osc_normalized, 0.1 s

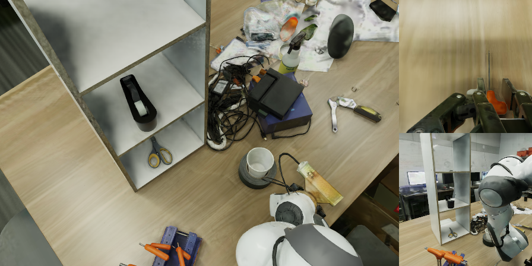R 364 -230 37, 0 -58 -82, -100 0 0, 28. Camera 361 236 1115, 35 -28 -89, -63 -78 -1

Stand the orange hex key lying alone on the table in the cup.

[-0.002, 0.003, -0.033, 0.000, 0.000, 0.000, 0.36]
